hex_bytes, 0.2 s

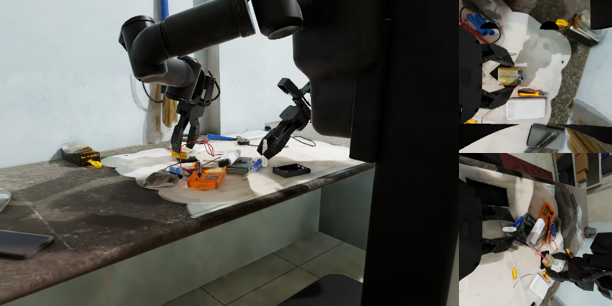R 110 306 1175, -66 71 -26, -37 0 93, 40. L -157 315 1258, -22 97 12, 49 0 87, 67. Camera 351, 0 25 97, 100 0 0

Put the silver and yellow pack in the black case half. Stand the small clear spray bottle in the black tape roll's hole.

8017FA7FB800800800FFF800800800803804809C74
